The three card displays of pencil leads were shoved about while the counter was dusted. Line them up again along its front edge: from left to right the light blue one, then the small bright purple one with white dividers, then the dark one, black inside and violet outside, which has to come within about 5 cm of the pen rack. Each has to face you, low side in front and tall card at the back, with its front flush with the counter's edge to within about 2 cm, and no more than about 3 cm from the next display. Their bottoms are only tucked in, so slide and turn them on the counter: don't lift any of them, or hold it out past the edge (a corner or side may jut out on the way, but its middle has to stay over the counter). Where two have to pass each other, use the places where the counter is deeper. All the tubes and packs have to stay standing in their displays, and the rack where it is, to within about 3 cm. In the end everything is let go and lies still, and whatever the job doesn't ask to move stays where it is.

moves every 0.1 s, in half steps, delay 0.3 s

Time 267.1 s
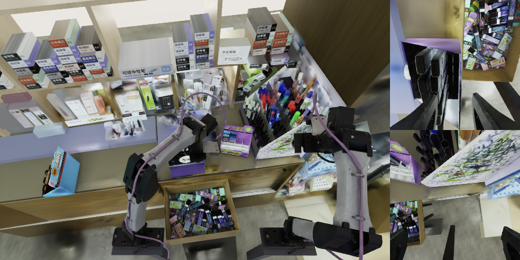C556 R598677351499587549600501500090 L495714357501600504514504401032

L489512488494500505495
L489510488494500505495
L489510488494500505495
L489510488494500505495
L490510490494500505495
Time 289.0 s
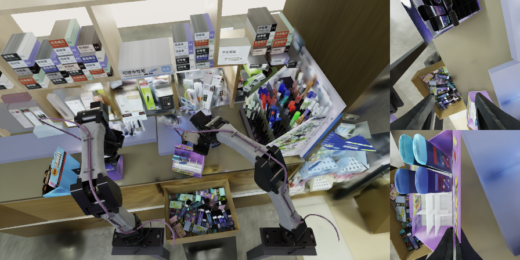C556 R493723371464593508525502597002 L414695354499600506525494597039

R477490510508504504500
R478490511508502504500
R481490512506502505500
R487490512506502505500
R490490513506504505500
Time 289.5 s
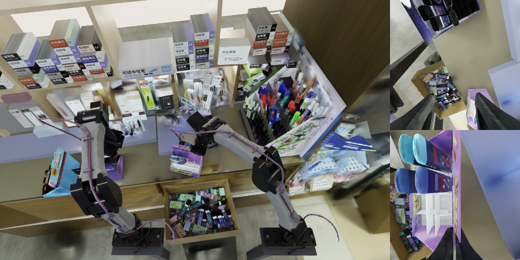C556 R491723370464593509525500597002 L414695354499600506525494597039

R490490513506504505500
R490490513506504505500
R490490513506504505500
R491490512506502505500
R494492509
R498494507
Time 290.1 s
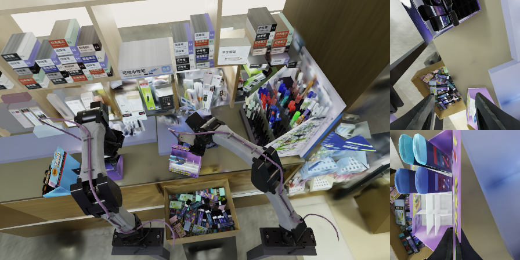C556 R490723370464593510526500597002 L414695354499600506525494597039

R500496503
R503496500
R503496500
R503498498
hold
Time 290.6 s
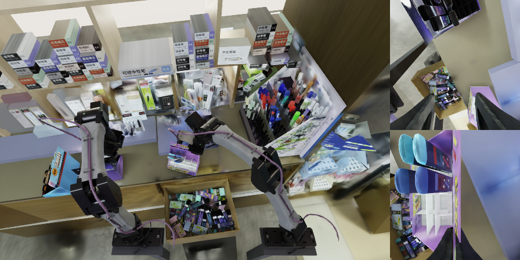C556 R488723372462592513527498596002 L414695354499600506525494597039

R502498499
R502496499
R502496499
R502496499
R502496499
R502496499
R502496499
R502496499
R502496499
hold
hold
R500498500
hold
hold
hold
R500498500500500500529
R500500500500500500529
R500500500500500500517
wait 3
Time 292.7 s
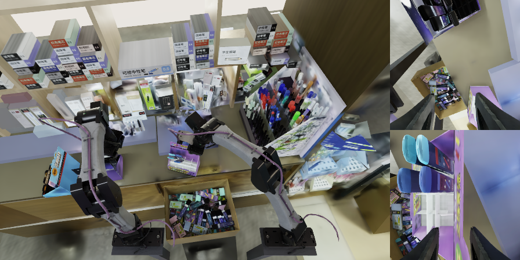C556 R488723372463592512527498596030 L414695354499600506525494597039

R500488500502500503510 L510502503
R500476500504500505510 L521502504
R500452500507500510506 L548506511500500497500
R500436500508502511500 L570508517
R499452498507502510500 L558506517
R503466498504500505500 L560506520505494496500
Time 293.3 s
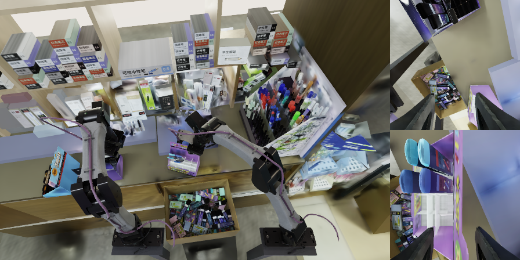C556 R488720372461591514527497596039 L416695355500600506526495596040

R508478497 L564510522505492496500
R512486496 L575512524505492496500
R532476489499500496500 L586510528506494495500
R550464483500500493500 L584512529506492495500
R564460479498500491500 L580514530505490494500
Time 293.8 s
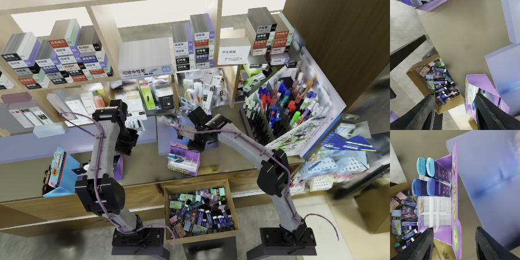C556 R489710372457588519527493596040 L429696357501600506529494596040

R582468476499502488500 L581514532505490494500
R591486474497502482500 L581512532505490494500
R597498470494500479500 L584508535507492492500
R571506482497500482500 L560500530508492494500
R573508480497498482500 L561498532508492494500
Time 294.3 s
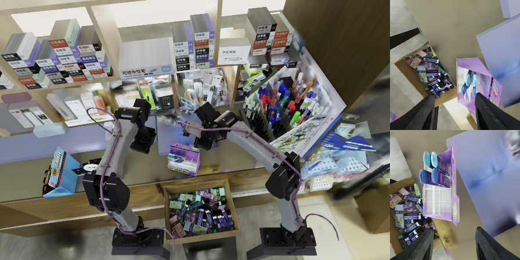C556 R497700369457588520528492596040 L446698360503600507529492595040

R577506480498498481500 L566500531508492494500
R591504474497500480500 L579502536508492494500
R573504480498500481500 L563504528506494495500
R574502479498500481500 L562504529508492494500
R579506478497498480500 L566504528508492494500
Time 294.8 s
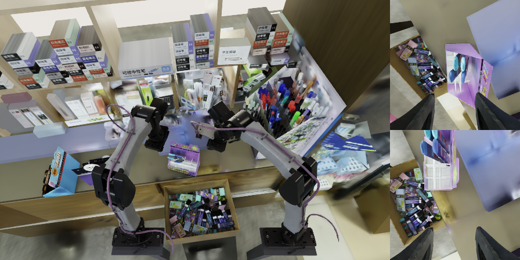C556 R511697364463591520528491595040 L460700363505599509528490595040

R594510472493498478500 L580504533508494494500
R576512481496500481500 L564504529508496494500
R576508478496498481500 L559506528506494495500
R578510474496498481500 L558506527506492495500
R593510470493498478500 L568508531506494495500
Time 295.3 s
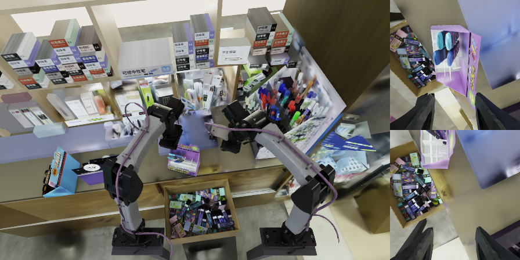C556 R525692360469592522529488595040 L474701366508599511528487595040

R576512478493500480500 L556508525505496496500
R575510476494498482500 L541508522506496498500
R580514473493496480500 L530504520506494498500
R593514468492498479500 L531502522506494498500
R574512475493498480500 L526502521506496498500
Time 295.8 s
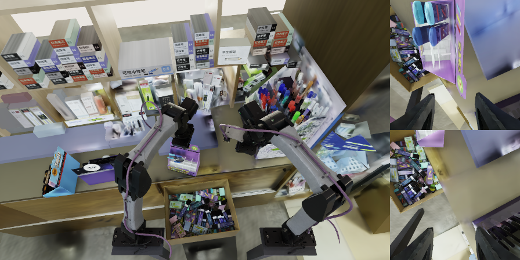C556 R538689357474594523530485594040 L485704369510599512528485595040

R572510473493496480500 L518502517
R577514472492496479500 L508502514
R592516466490496477500 L505500514
R574516472490498480500 L505500514
R573514470491496482500 L505500514
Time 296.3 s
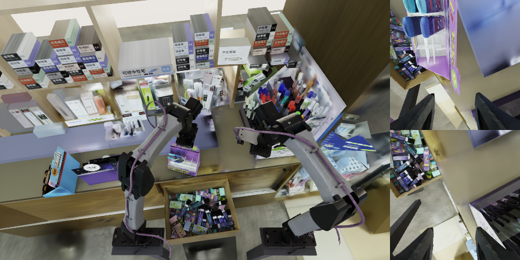C556 R552687353480595525529482594040 L488704370511599513526484595040

R576516471488496481500 L506500511
R590516467487496480500 L504500509
R571514472488496481500 L502500503
R569516468488494481500
R575518466487494482500
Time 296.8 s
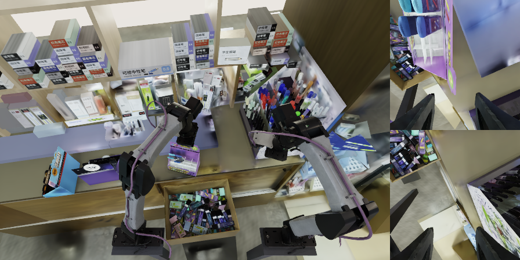C556 R566685348487596525530479593040 L489704371511598515525483595040

R588518464487494482500
R571516472488494484500
R560518470486492485500
R555520474485492486500
R555522474485494486500
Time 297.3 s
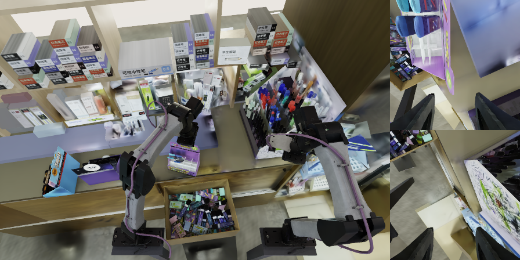C556 R582684344495596526531476592040 L489704372511598515525482595040

R552522476486494488500
R540520477486492491500
R528520481487494492500
R524520485485494494500
R521522484485494494500
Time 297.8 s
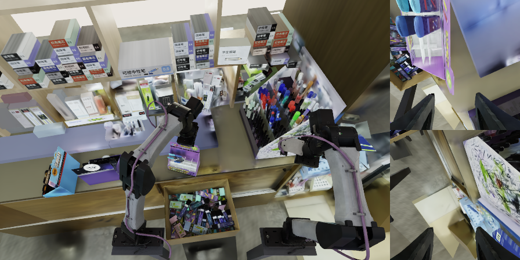C556 R591683341500596526528475592040 L489704372511598515525482595040

R524522485486496495500
R525522484486498495500
R524520485486498495500
R522520486486496495500
R516520488486496495500
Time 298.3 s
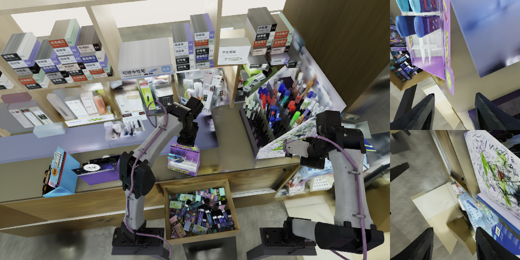C556 R595684339502596526527474593040 L489704372511598515525482595040

R512520489486496498500
R507520490486498498500
R506520491486498498500
R506520491487498500500
R506520491487498500500
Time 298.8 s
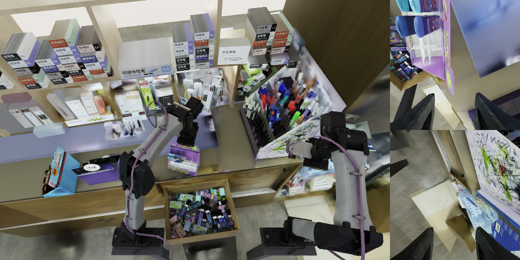C556 R598684339503596526526474593040 L489704372511598515525482595040

R504518492487500500500
R504514495490500500500
R502510499493500500500
R502506499
hold
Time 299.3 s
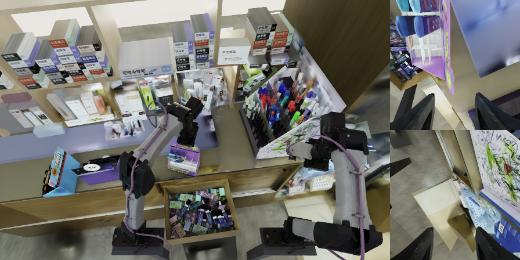C556 R598685338504597523525477594040 L489704372511598515525482595040

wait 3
L500506500498500501500
L500512500497500502500
L502528499492500506500
L502542499489502508500
L500556497486502511500
L499560496484502512500
L496558495486502511500
L496554495486502511500
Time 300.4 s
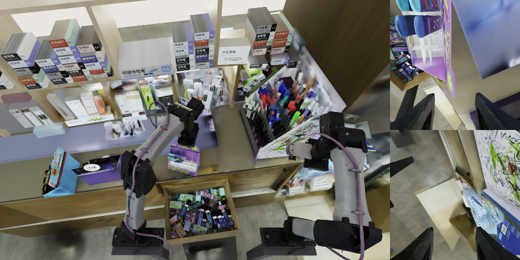C556 R599686338504598521525479594040 L490707372509599513525485596040

L494546495487502510500
L495542496489502508495
L495534496490502507495
L495532496492502506500
L495534496490502507500
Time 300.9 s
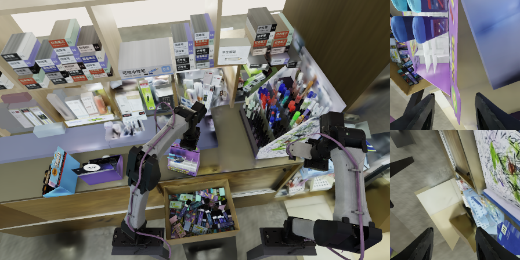C556 R599686338504598521525479594040 L490715372505600506526493596039

L495530496492502506500
L495532496492502506495
L495530496492502506495
L495526496492502506495
L495524496494502505495
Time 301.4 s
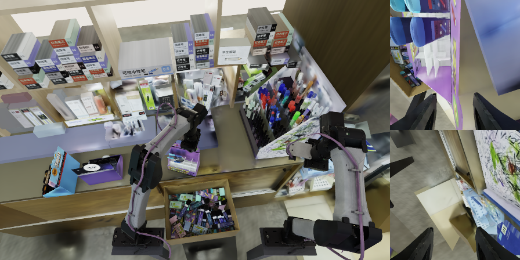C556 R599686338504598521525479594040 L490719371503600503526496596035

L495518496494502505495
L495514496495502504495
L495514496495502504495
L495514496495502504495
L495512496495502504495
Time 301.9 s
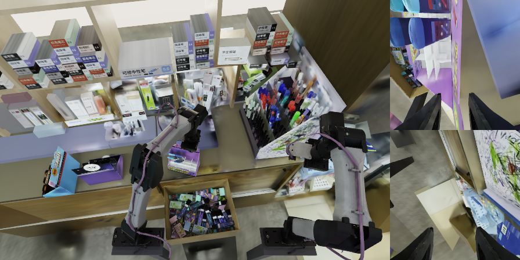C556 R599686338504598521525479594040 L490721371502600501526498596026

L495510496497500502495
L495504496497500502495
L496502498498500501495
L498500497498500501495
L499500498500500500495
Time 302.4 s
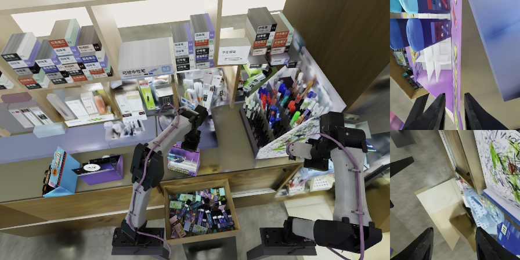C556 R599686338504598521525479594040 L490722371501600500527500596017

L499500498500500500495
L498500501500500500495
L500498500500500500495
hold
hold
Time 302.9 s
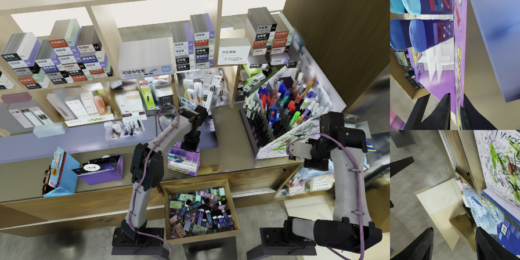C556 R599686338504598521525479594040 L489722371500600499528501596006

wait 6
L500498500
L500496500497498500500
L497496500
L496496501500496500500
L486498498502492499500
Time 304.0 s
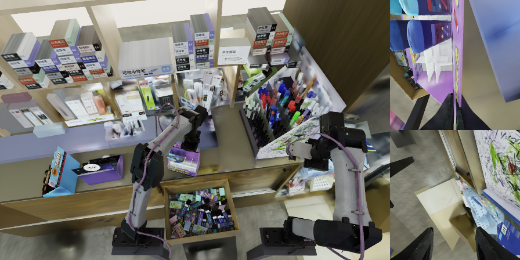C556 R599686338504598521525479594040 L489722371500600499528500596002

L475498496503490498500
L457498492505484496500
L440498487503480498500
L420498487502476499500
L412498489501476502500
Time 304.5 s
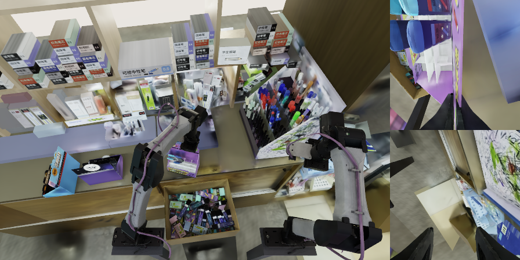C556 R599686338504598521525479594040 L488722370500600498527501596002

L407498490502476503500
L407498492504476502500
L406498495505478504500
L406498498505480504500
L407498502505482504500
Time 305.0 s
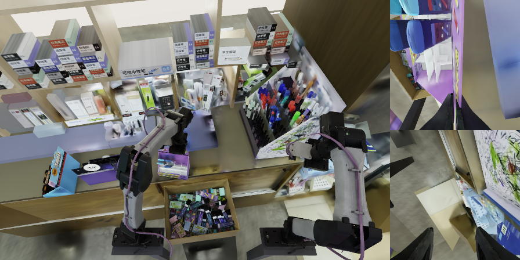C556 R599686338504598521525479594040 L475722367502600497514503599002

L406498505506484505500
L406498505506484505500
L406500508506484505500
L406500511506486505500
L405500514506486508500
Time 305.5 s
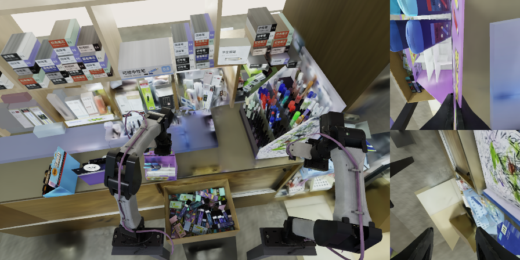C556 R599686338504598521525479594040 L458723366504600496500504600002

L408500521506488508500
L410498527506488508500
L423498538505492506500
L433498548503494508500
L447496560505498506500
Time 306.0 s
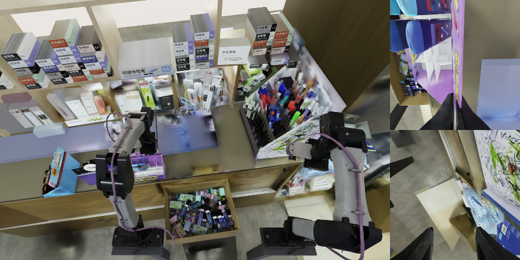C556 R599686338504598521525479594040 L442723368504600496488504599002

L455496566505500506500
L462494576505504506500
L470494580505508506500
L480494560506508505500
L486496548506510505500
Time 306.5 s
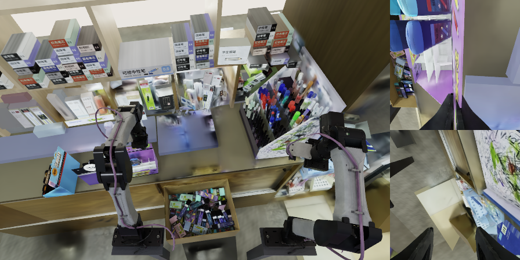C556 R599686338504598521525479594040 L432723376504600494483507598002

L488496541506508505500
L489494548508508504500
L490494543508508504500
L490496537509508506500
L493496530509506506500
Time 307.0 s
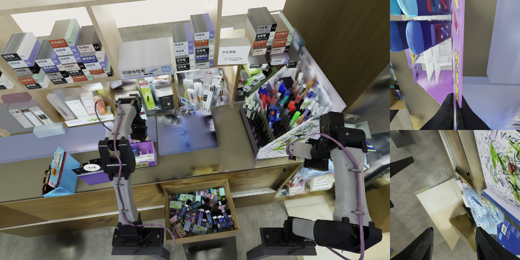C556 R599686338504598521525479594040 L430723386504600494487507599002

L493496530511506504500
L494496535511506504500
L492494536514504505500
L494496532514504505500
L493496528514504505500
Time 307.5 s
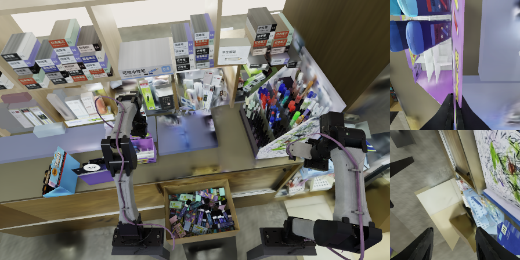C556 R599686338504598521525479594040 L430722391503600495490505599002

L493496528514504505500
L493496528514504505500
L493496528514504505500
L493496528514504505500
L492496526514502505500
L494496525511500504500
L494496522511500504500
L494496522511500504500
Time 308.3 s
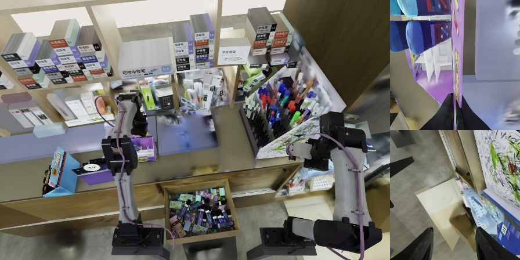C556 R599686338504598521525479594040 L430722392503600496492504600002

L495496516508498504500
L495496514507498502500
L497496510506496501500
L498498507
hold
